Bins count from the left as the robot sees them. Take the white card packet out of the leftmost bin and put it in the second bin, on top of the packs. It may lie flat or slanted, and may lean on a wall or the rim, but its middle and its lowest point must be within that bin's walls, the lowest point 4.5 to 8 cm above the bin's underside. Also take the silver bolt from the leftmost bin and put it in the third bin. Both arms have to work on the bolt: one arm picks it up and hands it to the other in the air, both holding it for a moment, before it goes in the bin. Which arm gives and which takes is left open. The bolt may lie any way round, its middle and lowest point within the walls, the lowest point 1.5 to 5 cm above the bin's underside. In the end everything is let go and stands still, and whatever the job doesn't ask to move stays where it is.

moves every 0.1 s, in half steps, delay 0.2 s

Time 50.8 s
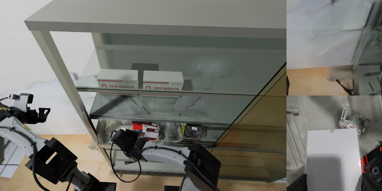C549 R478694344481568571532436570058 L374650357505557582600500494098

R509404539537546567500
R512404543537546569500
R515402546537546569500
R520404546539546568500
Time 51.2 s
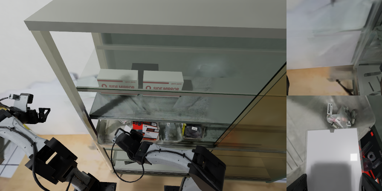C549 R482692345483562577552439560058 L374650357505557582600500494098

R520402546540546570500
R524404546540546570500
R527404548538546571500
R529404547538546571500
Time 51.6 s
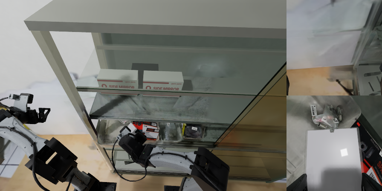C549 R487691347485554583569446548058 L374650357505557582600500494098

R529404547541546572500
R531408546540544570500
R531418546538542567500
R525424544536540561500
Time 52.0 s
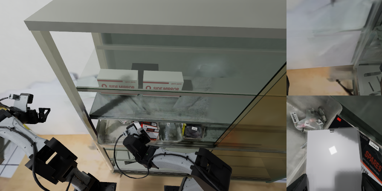C549 R492691351490547588584457533058 L374650357505557582600500494098

R520430542534536555500
R512432536531530546500
R513438534529528542500
R513438529528526540500
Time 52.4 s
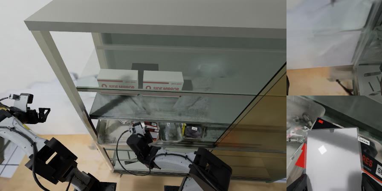C549 R497690354494541591593469520058 L374650357505557582600500494098

R515440528528526540500
R518442530528528540500
R516440530528528540500
R515440528527526537500
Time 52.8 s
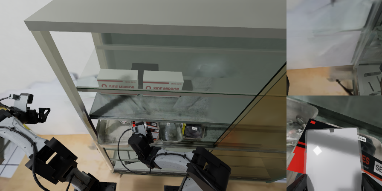C549 R499691355496539592596476514058 L374650357505557582600500494098

R509436524527522532500
R507436523526520529500
R504436522525518527500
R504436522525518525500
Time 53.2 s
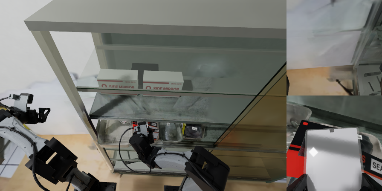C549 R501692356498537593598481510058 L374650357505557582600500494098

R504436522525518525500
R503436520525518525500
R503436520525516525500
R503438520525516525500
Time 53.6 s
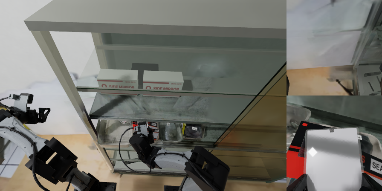C549 R501692356498537593598482509058 L374650357505557582600500494098

R502438521524516523500
R502436521524516523500
R502436521524516523500
R502436521524516523500
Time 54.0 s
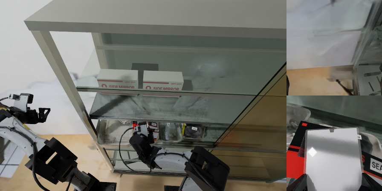C549 R501692356498537593598482509058 L374650357505557582600500494098

R502436521524516523500
R500500500500500500500
R500500500500500500500
hold
R497492503
R498488505505502507500
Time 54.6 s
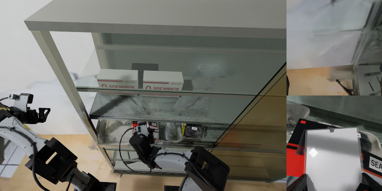C549 R502693356499538592598481509058 L374650357505557582600500494098

R496486506507502506500
R496484506507502506500
R496484506507502508500
R496482506507502508500
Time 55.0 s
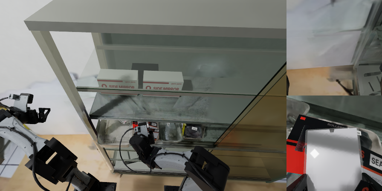C549 R502694356499539592597479509058 L374650357505557582600500494098

R496482506507502508500
R502488510512510519500
R513496518517524538500
R521498522521530548500
R517486521520526542500
R512480515516518530500
R506478510513512518500
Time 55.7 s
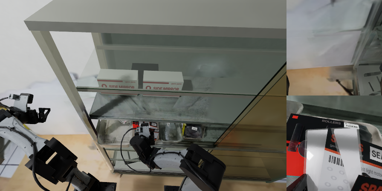C549 R504696357502538593599490502058 L374650357505557582600500494098

R504476509512510515500
R504476509513508512500
R504476509512508510500
R504476509512508510500
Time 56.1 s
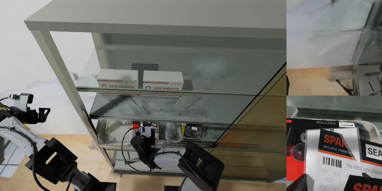C549 R504697357503537593600495499058 L374650357505557582600500494098

R504476509512508510500
R504476509512508510500
R504476509512508510500
R504476509512508510500
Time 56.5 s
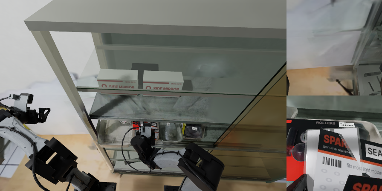C549 R504697357503536593600496499058 L374650357505557582600500494098

R503476507511508511500
R501478508510506509500
R500478506509506507500
R500480506509504507500
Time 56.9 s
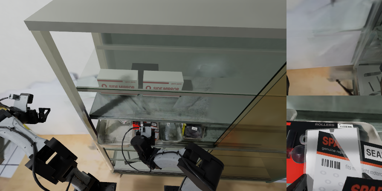C549 R505696357504535594600497498058 L374650357505557582600500494098

R500478506509504507500
R500480506509504507500
R500480506507504508500
R500480506507504508500
R500480506507504508500
R498480507509504507500
R498480507509504507500
R500480506507504506500
R500484504507502506500
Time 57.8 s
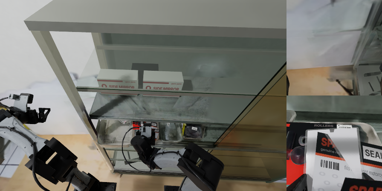C549 R505696357504535594600497497058 L374650357505557582600500494098

R500484504507502506500
R500484504506502504500
R500484504506502504500
R500484504506502504500
R500484504506502504500
R500484504506502504500
R500486504506502504500
R499488503506502504500
R499490503
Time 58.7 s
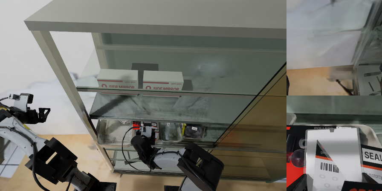C549 R505695358504533594600499496058 L374650357505557582600500494098

R498494501
R500496500
hold
hold
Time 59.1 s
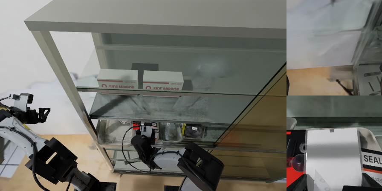C549 R505694358504532595600500495058 L374650357505557582600500494098

hold
R500498500500500500524
R500498500500500500524
R500498500500500500515
hold
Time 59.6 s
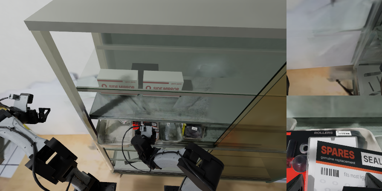C549 R505694358504532595600500495073 L374650357505557582600500494098

hold
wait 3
R487484494499492492500
R476468488498484484500
R466460483497474471500
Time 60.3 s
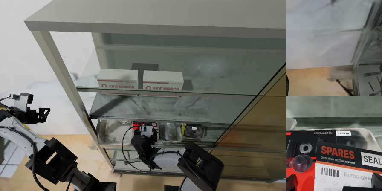C549 R505694358504532595600500495080 L374650357505557582600500494098

R453458479495468464500
R445468480492464458500
R443478479492464456500
R443486481492464456495
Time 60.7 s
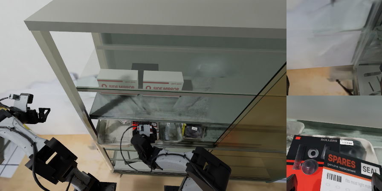C549 R502687357500531595599489503080 L374650357505557582600500494098

R443488481492462456495
R442498482491462454490
R440508484491462454490
R439510485491462454490
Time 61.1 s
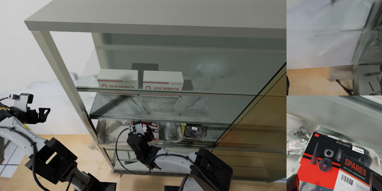C549 R496685355493535594594470518075 L374650357505557582600500494098

R437514486489462455490
R437516486489462455490
R437514486491462454490
R439518487492462456490
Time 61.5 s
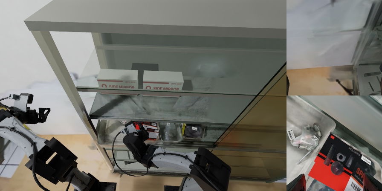C549 R489684353487539591582452532060 L374650357505557582600500494098

R440518489492460456490
R439520491492460456490
R438520494492460456490
R440526500490462457490
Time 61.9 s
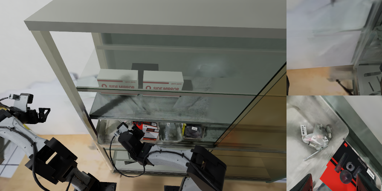C549 R482685353482544588565438544046 L374650357505557582600500494098

R446530504491464459490
R449538511491464459490
R451542517491466459490
R456548525490470463490
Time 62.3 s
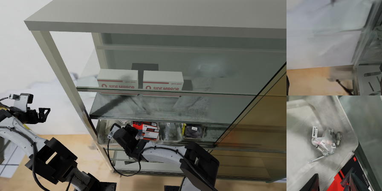C549 R474687354478550584545429554032 L374650357505557582600500494098

R462548530490476469494
R470546527490482480500
R473540525491486487500
R474536523493490492500
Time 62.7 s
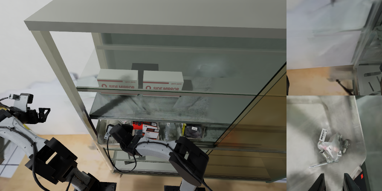C549 R470692357478556580527425560021 L374650357505557582600500494098

R475532525493494494500
R477534524493498498500
R478532526493500503500
R484536525491504504500
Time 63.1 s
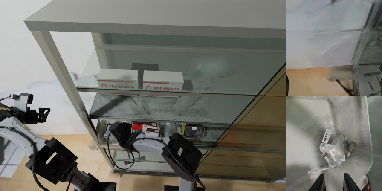C549 R468698362481559578521425562021 L374650357505557582600500494098

R487538527489508504500
R485542527489518511500
R487548527488526513500
R479548512488532520500
